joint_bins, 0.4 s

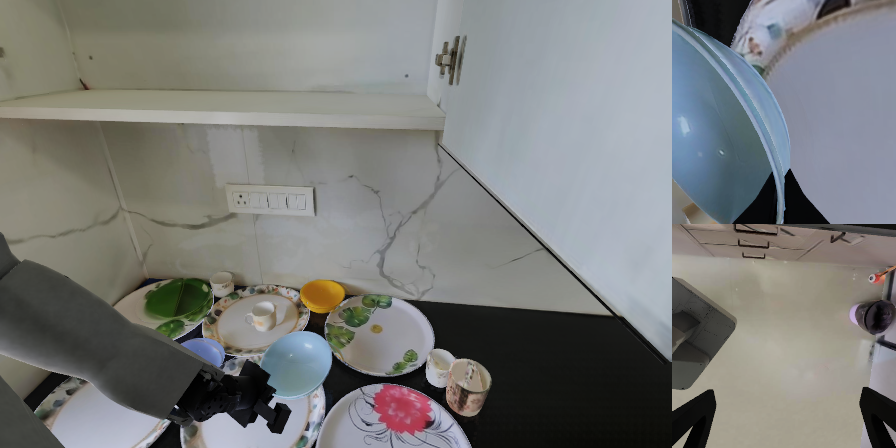R joints -16 -157 -4 139 -129 -47 13, 347 -240 487, 27 -1 -96, 62 -77 18, 90. L joints 34 103 -90 -124 8 25 -13, 332 508 56, 67 10 -73, -72 -12 -68, 4. Torso joints -240. Base. Head 45 28. Camera 94 77 715, 63 62 -46, 70 -71 0

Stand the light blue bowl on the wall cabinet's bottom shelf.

128 128 128 128 128 128 128 253 139 157 151 99 141 133 163 0 128 128 128 128 128 128
